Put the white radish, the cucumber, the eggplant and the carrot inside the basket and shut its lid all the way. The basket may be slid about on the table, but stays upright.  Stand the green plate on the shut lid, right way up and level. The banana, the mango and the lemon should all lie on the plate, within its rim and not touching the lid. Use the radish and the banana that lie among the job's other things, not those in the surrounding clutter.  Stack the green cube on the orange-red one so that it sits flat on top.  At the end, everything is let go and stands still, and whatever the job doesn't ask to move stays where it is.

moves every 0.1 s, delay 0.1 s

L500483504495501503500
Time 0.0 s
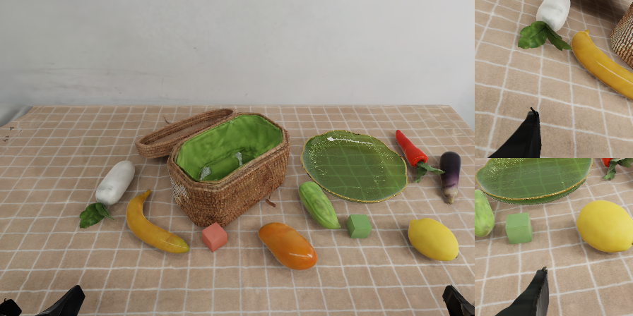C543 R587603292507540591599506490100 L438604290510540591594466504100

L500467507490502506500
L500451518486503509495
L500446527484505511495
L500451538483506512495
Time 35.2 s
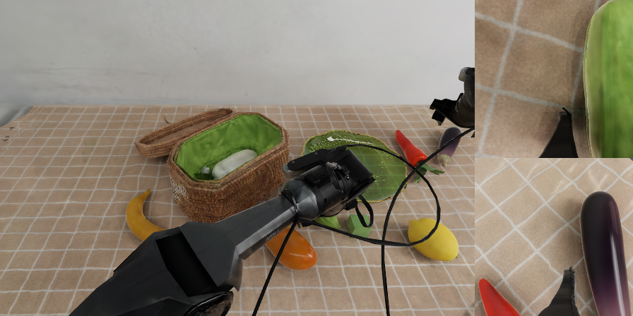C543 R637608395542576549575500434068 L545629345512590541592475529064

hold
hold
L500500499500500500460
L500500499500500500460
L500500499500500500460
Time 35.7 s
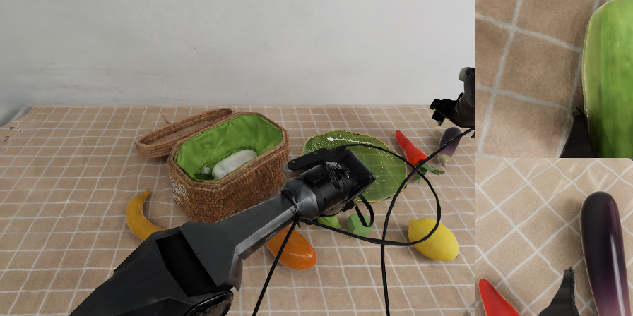C543 R637608395542576549575500434068 L545629345512590541592474529043

L500500499500500500460
L500500500500500500460
L501500500500500500460
L500483496501500499490
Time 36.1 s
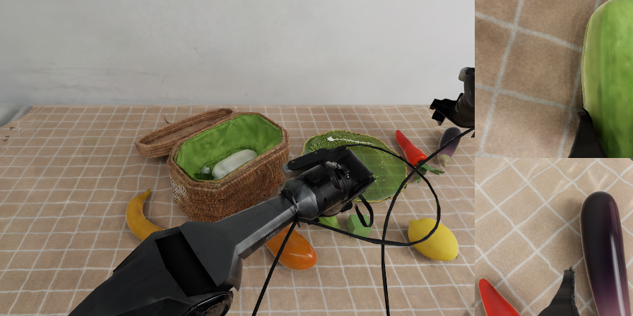C543 R637608395542576549575500434068 L545629345512590541592475529042

L498466493502500498490
L492451495502505499490
L488443497503511500490
L481450504503518503490
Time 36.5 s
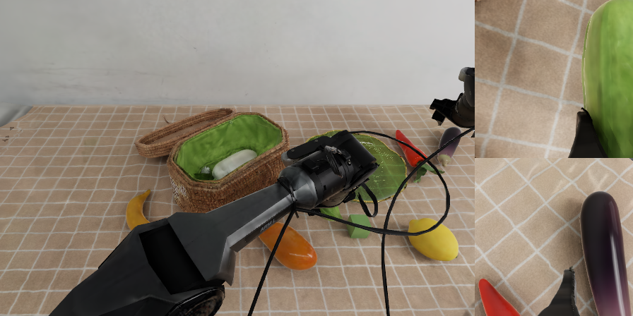C543 R637608395542576549575500434068 L544616343516589543593472524042

L475460511503521505490
L472469516503523507490
L471473517504524507490
L473477515504525507490
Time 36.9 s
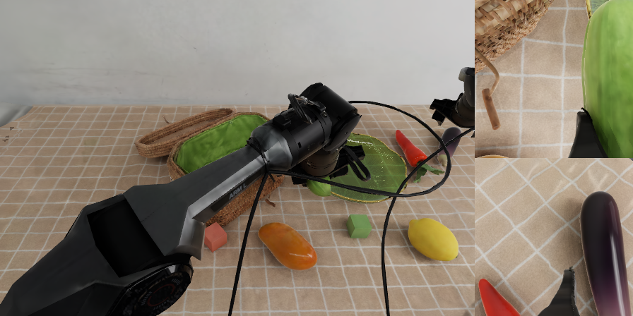C543 R637608395542576549575500434068 L535602348521588541597477500042

L474479513504525507490
L477482512505525506490
L476485511505525506490
L476488511505525506490
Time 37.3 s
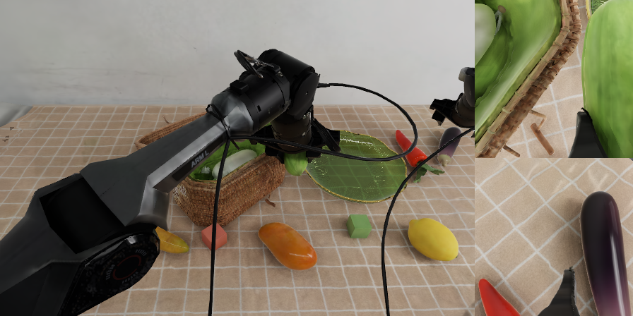C543 R637608395542576549575500434068 L526596353526589538595484472042

L477488512506525505490
L478489512507525505490
L478491512507525505490
L478493512508525504490
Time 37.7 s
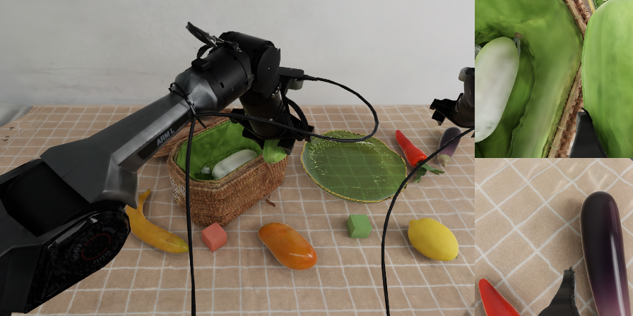C543 R637608395542576549575500434068 L517593357530589535584492447042

L478494511508525504490
L478496511508525504490
L478497511508525504490
L478500510507525505490
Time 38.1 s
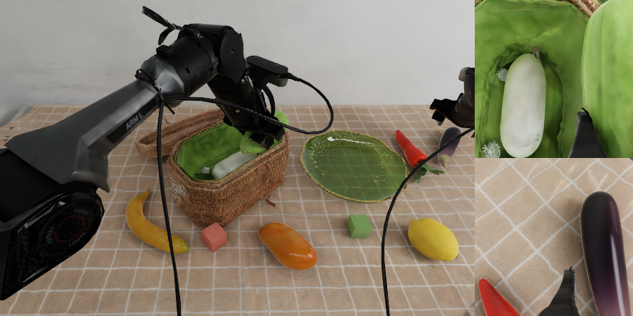C543 R637608395542576549575500434068 L509591361535588532566500425042

L478502509507524505490
L477506507506525505490
L476510506505525505490
L478521505501523505490
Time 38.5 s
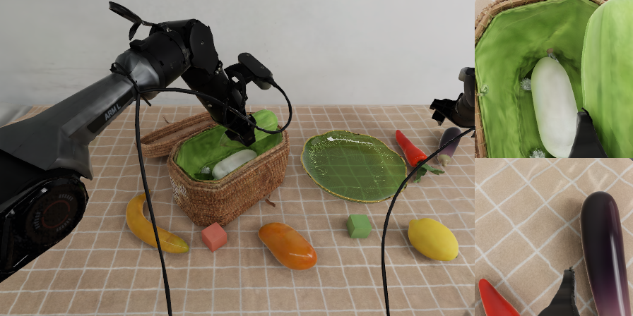C543 R637608395542576549575500434068 L502592364539588528543510410042

L481531504498521505490
L489540502494514505490
L496540501493508504490
L501533500493503503490
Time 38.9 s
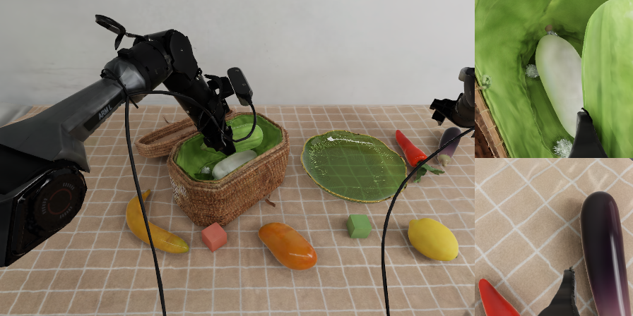C543 R637608395542576549575500434068 L496604366537591517525508404042

L502523500495501502490
L502518500496500501490
L502516499497500501490
L502515499497500501490
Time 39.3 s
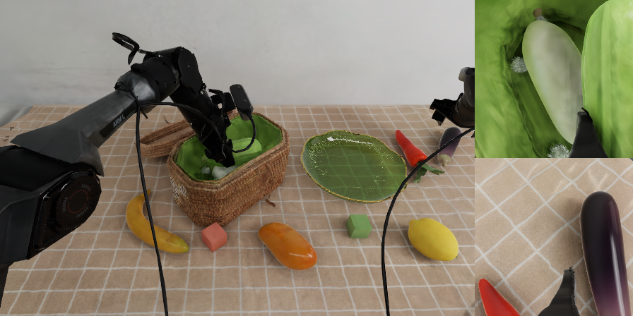C543 R637608395542576549575500434068 L496609366536592514525505403042

L502515500
L502516500
L502516500497500501490
L502515500
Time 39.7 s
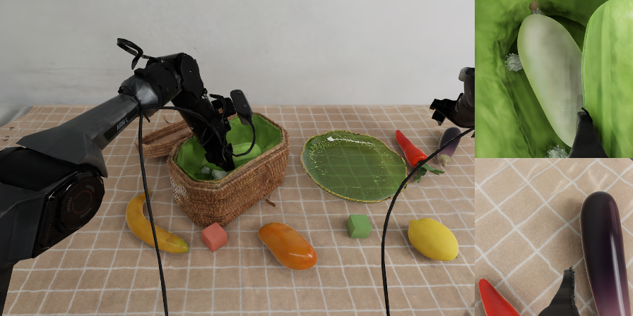C543 R637608395542576549575500434068 L496612365536593512525503403042

L502514500
L502509500499501500519
L502507500499500500519
L502506500499500500516
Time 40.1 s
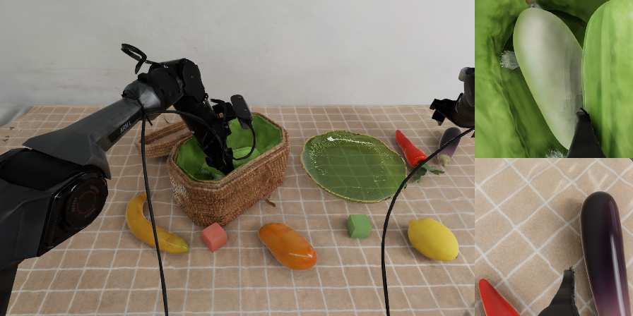C543 R637608395542576549575500434068 L496614365535593511525502403058

L502506500
L502506500
L502506500
L502505500
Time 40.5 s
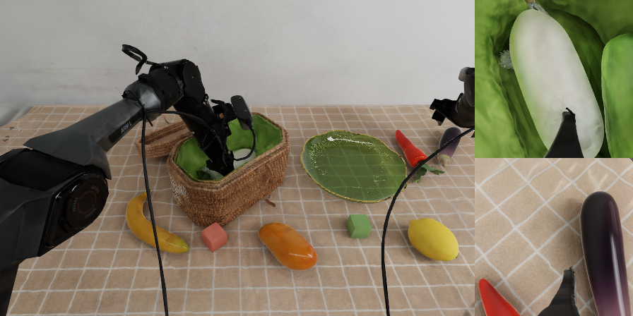C543 R637608395542576548575500434068 L495615365535593510525501403060

L502502500
hold
L502499500
hold
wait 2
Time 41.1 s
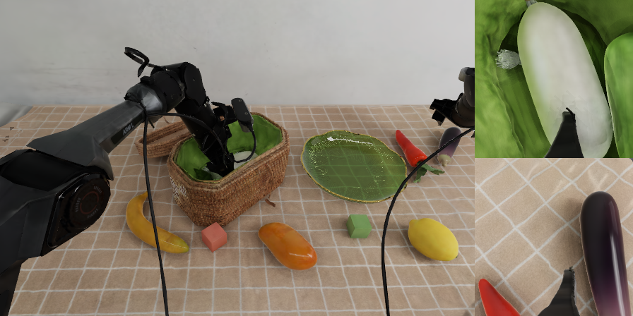C543 R637608395542576548575500434068 L496615365535593510525501403060

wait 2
R503512505 L500487500502500499500
R507525510500498500500 L500475500504500498500
R509532513 L500464500506500497500
R509530513501497499500 L500460500507500496500
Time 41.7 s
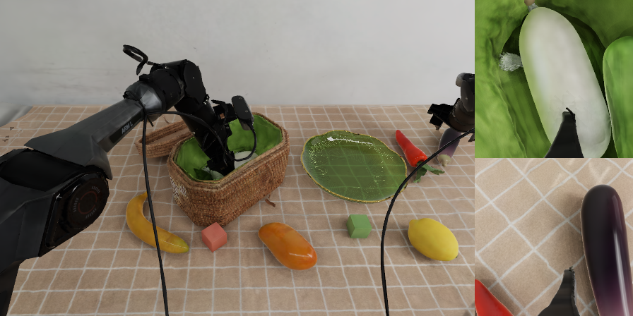C543 R639616396542578547575499434068 L496611365536592513525504403060

R506522513502497499500 L500463499506500497500
R503510512503497499500 L499475499504500498500
R503506511503497499500 L498480499503500498500
R502504510503498499500 L498483498503500498500
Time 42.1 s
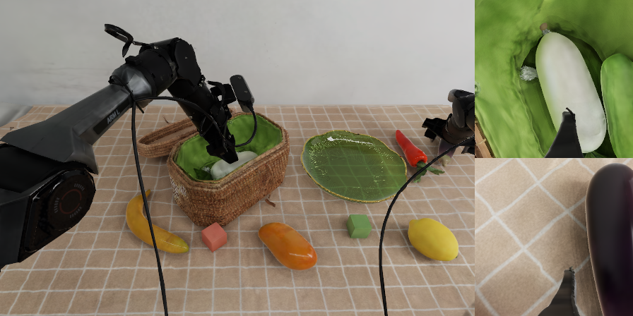C543 R641624398542578547577498436068 L497602366539590518525509404060

R503505509503498500500 L497483498503500498500
R502505508503498500500 L497485499
R501504507503498500500 L497487499502500499500
R501503507503498500500 L496488500502500499500
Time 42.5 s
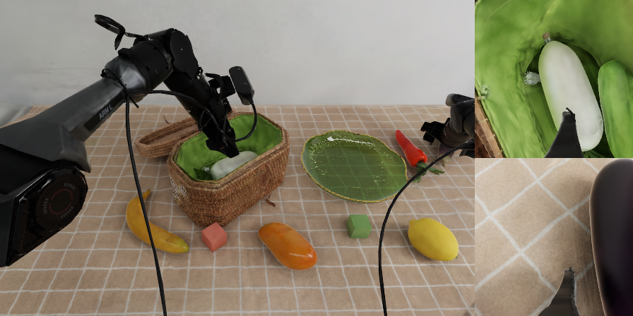C543 R642628399541578548577498436068 L497598366541589520525510404060

R500503507503498500500 L496487500503500499500
R501504507 L496486500503500499500
R500501506 L496490500
R500498506 L496494500
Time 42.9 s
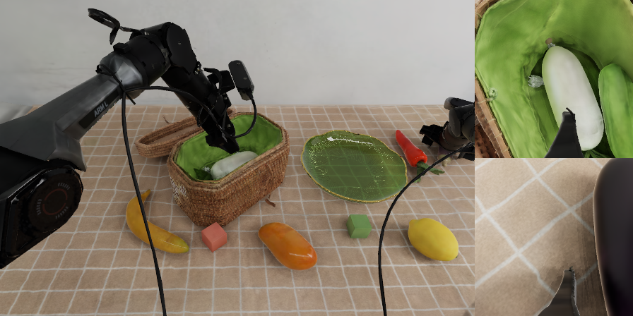C543 R643631400541578548578498437068 L497595366542588522525513404060

R499495506 L496496500
R499494506 L496497500
R499494505 L496497500
R498494505 L496497500
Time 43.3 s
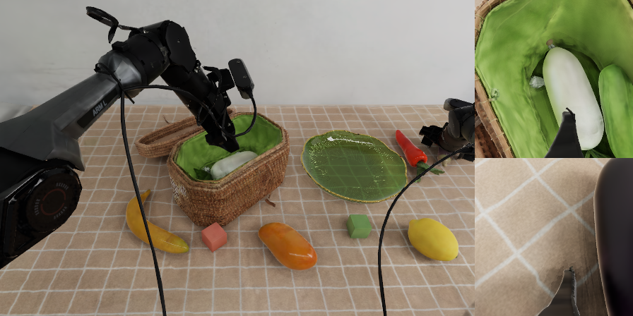C543 R643630400541577549578498437068 L497594366542588523525513404060

R499495504 L496498500
R499496503 L497499500
R499497502
hold
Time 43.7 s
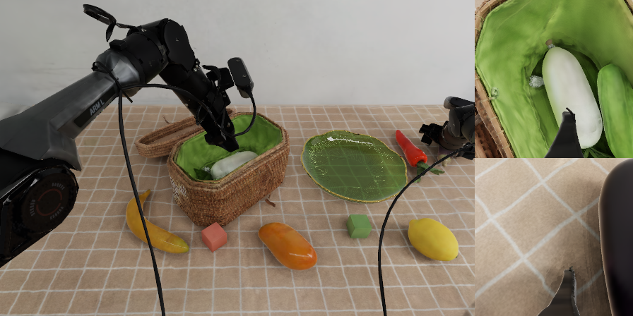C543 R642629401541576550578499438068 L497594365542588523525513404060

hold
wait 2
R500500500500500500460
R500500500500500500460
R500500500500500500460
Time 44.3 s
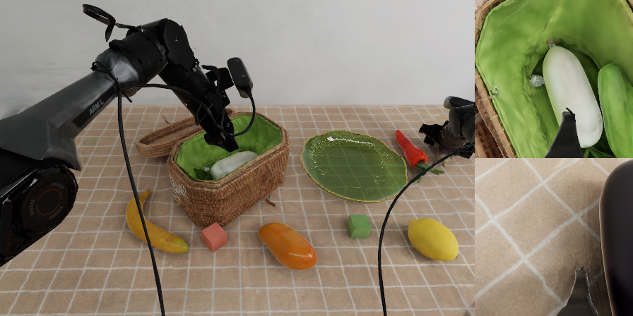C543 R642629401541576550578499438039 L497594365542588523525513404060

R500500500500500500462
R500500500500500500463
R500500500500500500464
R500500500500500500464
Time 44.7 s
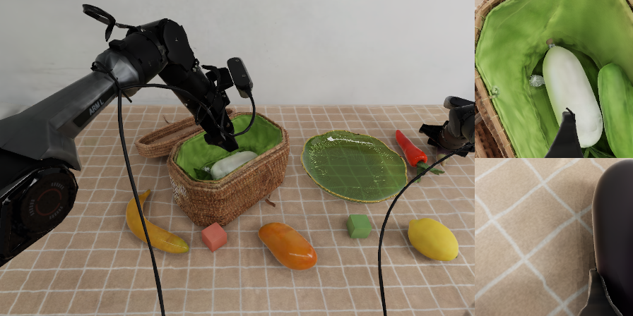C543 R642629401541576550578499438038 L497594365542588523525513404060

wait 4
R496486496 L498499502497496497500
R493472492 L495498503495492494500
R492470491 L495498503494491494500
R483467492501500502490 L494498503493490493500
R475470491500501503490 L493498503492489492500
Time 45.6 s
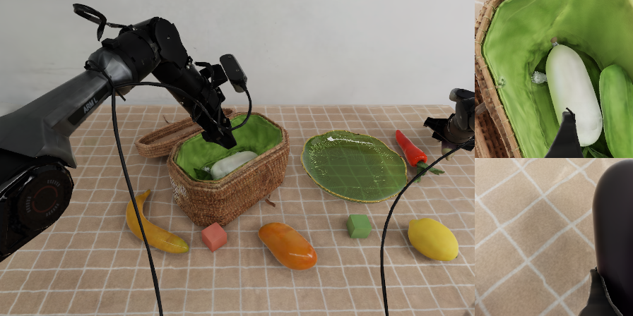C543 R641619400541575552578501438038 L495593367546586523535506407060

R469475491499501504490 L493498502491489492500
R462480495500502505490 L493499501491489492500
R458484497501502507490 L493500500491489492500
R455487498501502508490 L493500500490489492500
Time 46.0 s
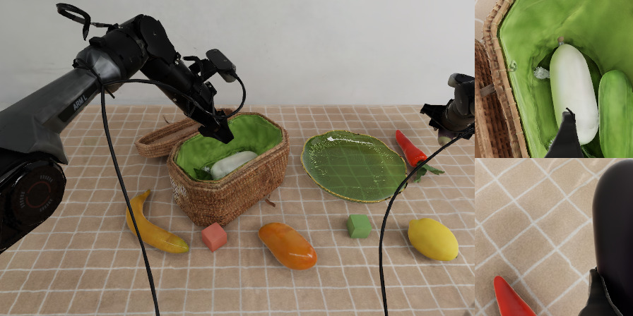C543 R629611399537576553578506437038 L492592367551583522546495412060

R465492497501502506490 L495499500493492494500
R465492496501502506490 L494497500493492493500
R462491495501502506490 L493498499492491493500
R459489495501503507490 L492497499491490492500
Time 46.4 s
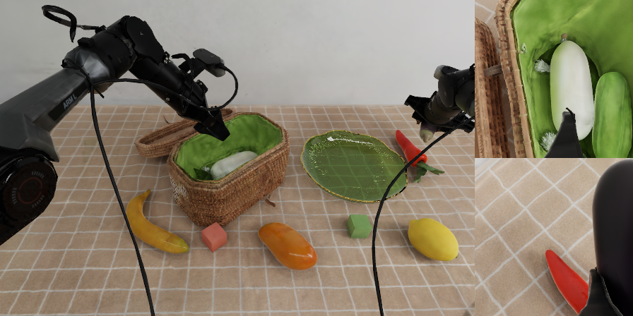C543 R619609400533577555577512437038 L491592368554581521553487416060

R466490495500502505490 L494498499493492494500
R465490493500502505490 L493498499493492494505
R463491491500502506490 L492498499492491493505
R459490490500503507490 L491497499491490492500
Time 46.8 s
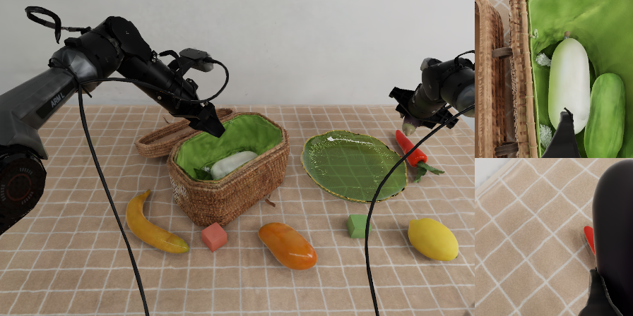C543 R608605399529577556575518436038 L488591368558579521560477423064

R467492491500502505490 L493497499493492494500
R466491490500502506490 L492497499493492494500
R464491488500502506490 L491497498493491493500
R460490486499503507490 L490498498492490492500
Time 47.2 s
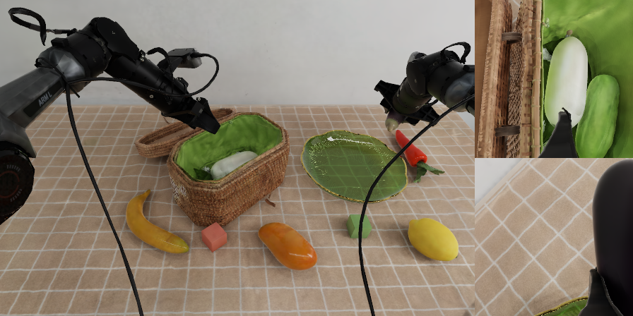C543 R596601398525578558573524436038 L485590367561576521565467432064

R467492488499502506490 L492498499494492494500
R467492486499502506490 L491498499494491494508
R465492484499502506490 L490498498493491493508
R461491482499503507490 L489497498492490492500
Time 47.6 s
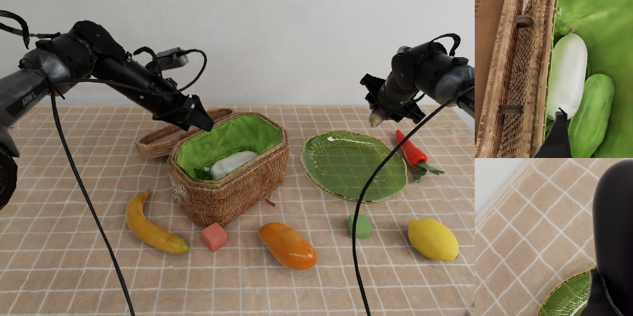C543 R585597395521578559570530435038 L482590366564573522569458441072

R468493485499503506490 L492498499493492494500
R468492483499502506490 L491498498493491494505
R467492480499503506490 L490498497493490494505
R463491478498503507490 L488498496492489493500
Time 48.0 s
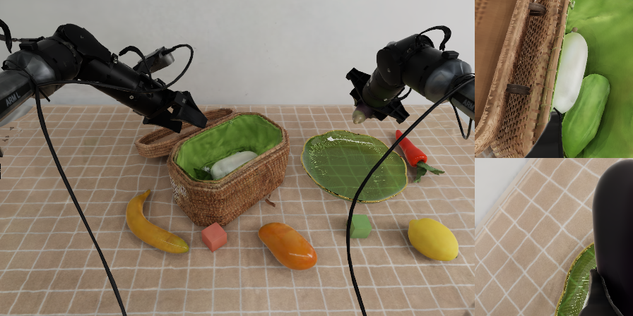C543 R573593391516579559566536434038 L478589365567571524571449452076

R470493481498502505490 L491498497494492494500
R471493480498502505490 L490499497494492494506
R469493477498503506490 L489500496494491493506
R466492474498503507490 L488500495493489492500
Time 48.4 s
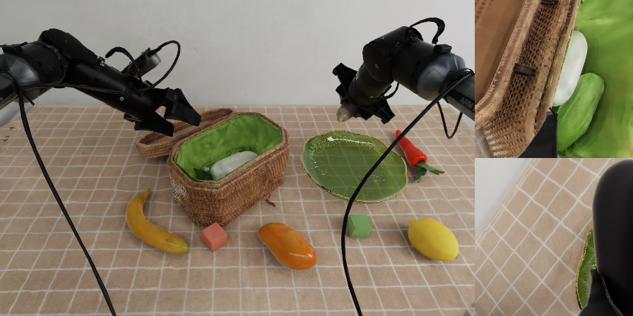C543 R563590386512579559562541433038 L475589364569568526572441463081

R471494478498503506490 L491499497494491494500
R472494477498503505490 L491500497494491494505
R470494475498503506490 L490500497493491493505
R466494472497503507490 L489501496493490492500
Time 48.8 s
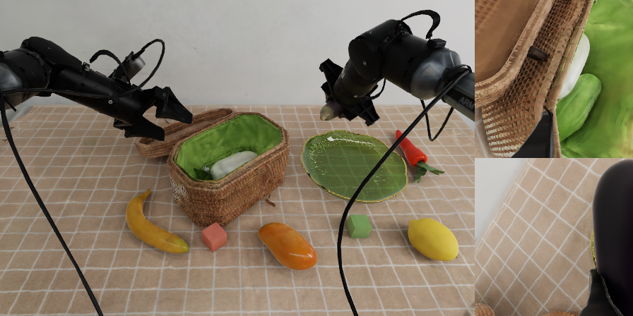C543 R552586380507580560557546432038 L472589362571565529571434475086

R473495478498502505490 L492501497494492494500
R472497480497503505490 L491501498494492494505
R468499481497503506490 L490502499494491494505
R462499480497503507490 L489503499493489492500
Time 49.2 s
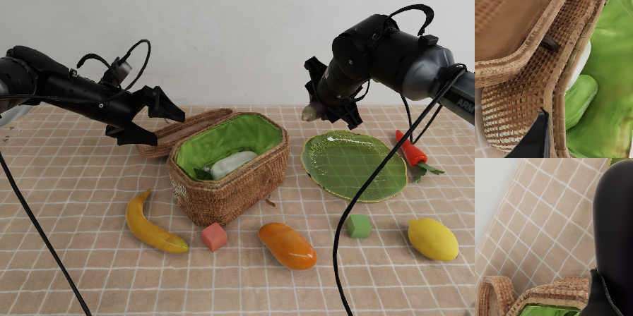C543 R541584375503581559552549430038 L468589361572562532568428487090

R469498484498502506490 L492502499494491494500
R468501488497503506490 L491503501494491494500
R465505491497503506490 L491504501494491493500
R459508491496504507490 L489505502493490492500
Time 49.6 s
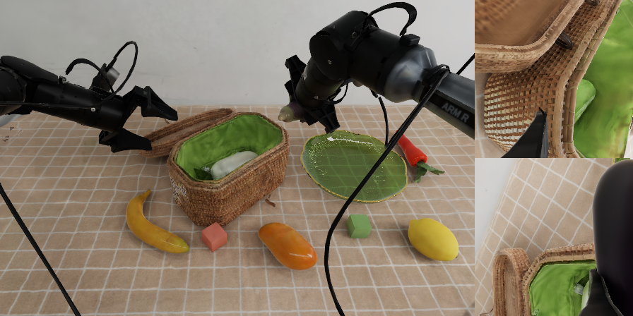C543 R530582372497581559547553429038 L465590361572559536564423499090

R467511491496503505490 L492504501494492494500
R467513491496503504490 L492504503495492494507
R465515492496503504490 L491506505494491493507
R460515492496503505490 L490507506493489492500
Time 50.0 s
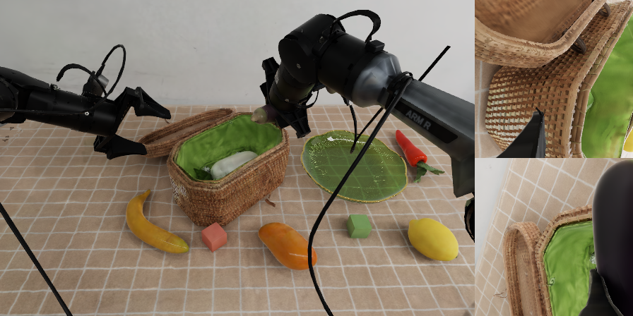C543 R518584370493581558541555427038 L462592362572556540558419510097

R469514492496502504490 L492507505494492493500
R469515490496502504490 L491510507494492493500
R467516488495502504490 L490513510494491493500
R461517486495503505490 L489517512492489492500
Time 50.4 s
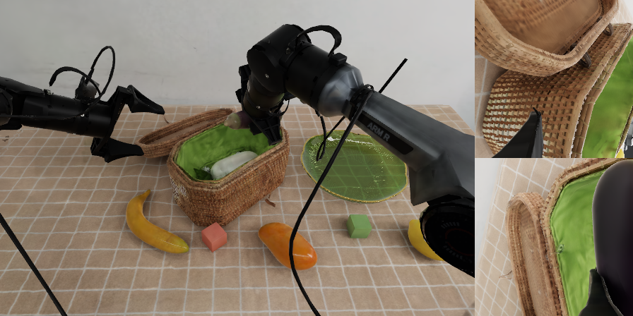C543 R504588368488582556536556426038 L459593365571553546549416521097

R469516487496502504490 L492515509493492493500
R474524487495502502490 L490518513493491492500
R478532489494502500490 L488522517492489491500
R481532491494502500490 L488522518492489491500
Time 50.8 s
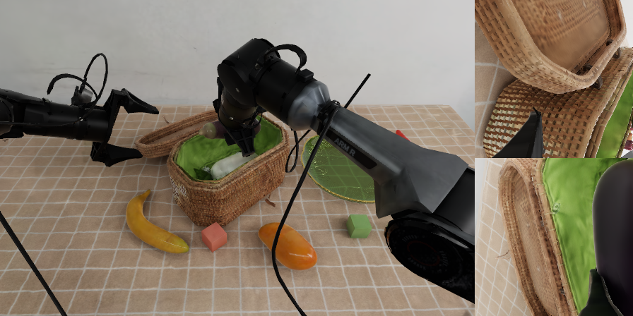C543 R496593365486583554533555424038 L456597369570551550541414531097

R488537492493502498490 L484526521491487490500
R495539494493501496490 L482528523491486489500
R499531496494501496490 L485521519493489491500
R500520496496501497514 L485521518494489492500
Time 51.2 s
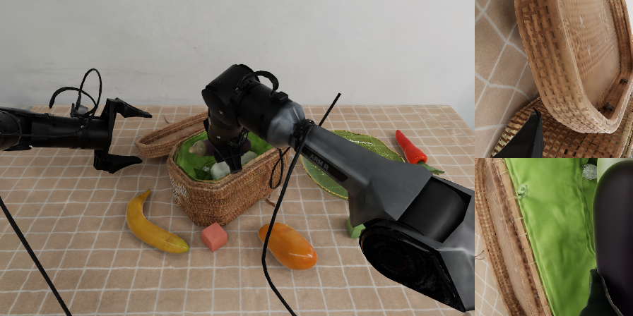C543 R493604364488586549533550420038 L451606375567549556526414545097

R500511496497501498514 L486520516494490492500
R501504497498501499512 L487520516494490492500
R501504496 L490516512495492494500
R502506496 L491514510496494495500
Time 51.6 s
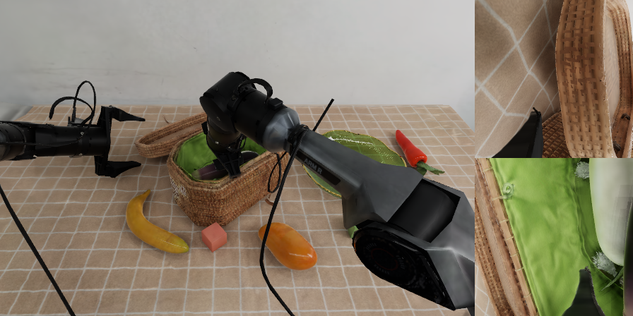C543 R493605364488587549533550420050 L446612379564548560514416552097

R502506496 L493511509497495496500
R502506496 L493511508497495496500
R501505497 L494510506498496497500
R500503498 L495509506498497497500
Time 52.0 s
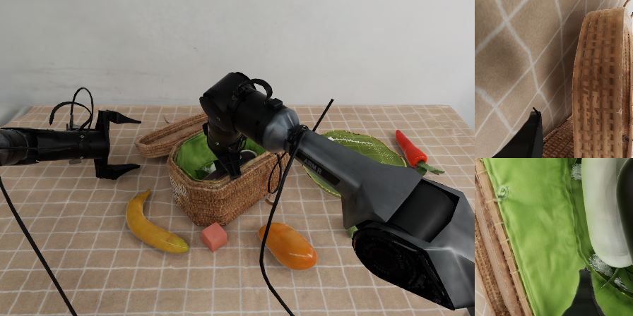C543 R493606364489587548533548419050 L444615381561548563508417556097

R500502498 L496508505498497497500
L496509505498497497500
L496509505498497497500
L498506504499499498500
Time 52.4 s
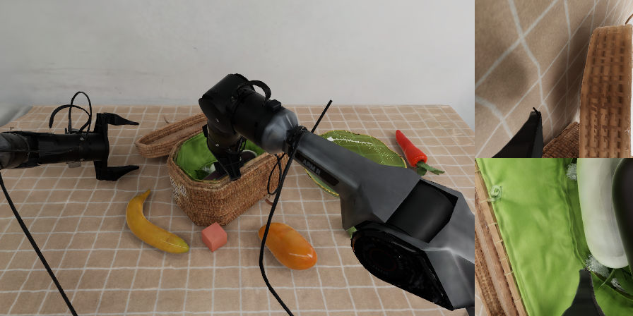C543 R493606363490588547533548419050 L442617382560548564504418557097

L499504503
L501502502
L501502501
L501502501
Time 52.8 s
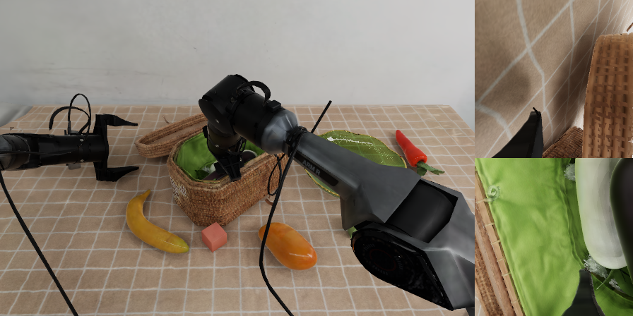C543 R493607363490588547533547418050 L442618383560548565503418558097

L501502501
L502501500
L502500500
hold
hold
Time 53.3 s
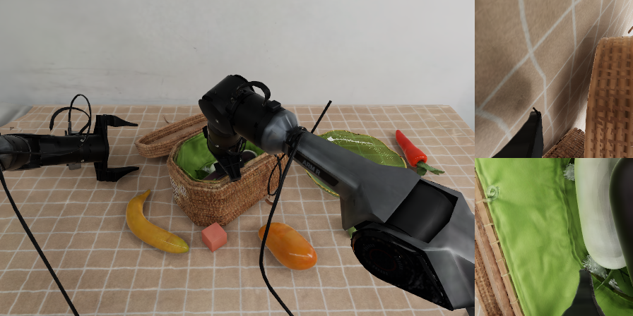C543 R493607363490588547533547418050 L442618383560548565503418558097

hold
hold
hold
hold
